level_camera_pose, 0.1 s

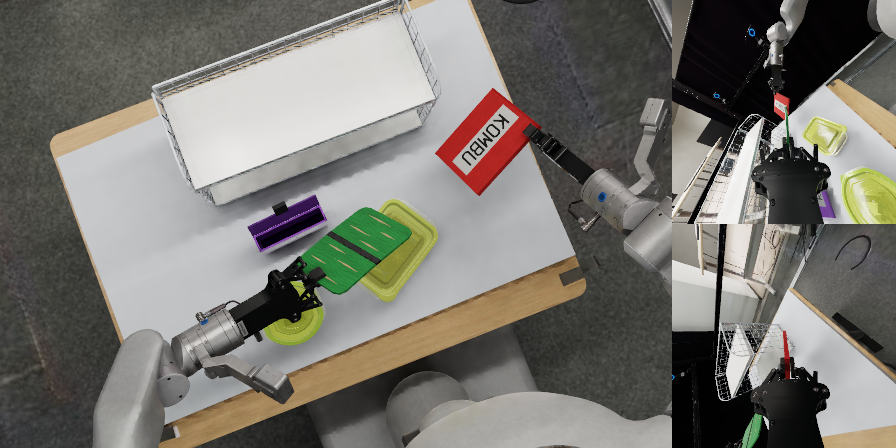R 300 1179 227, -47 61 64, 61 75 -26, 9. L -24 1150 13, 85 17 50, 25 72 -65, 4. Camera 1378, 0 100 8, 100 0 0
R575795307453561564561575474009 L494787253585517550525572435004

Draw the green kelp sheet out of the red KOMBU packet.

R576795309457559569570570484000 L494787253585517550525572435000
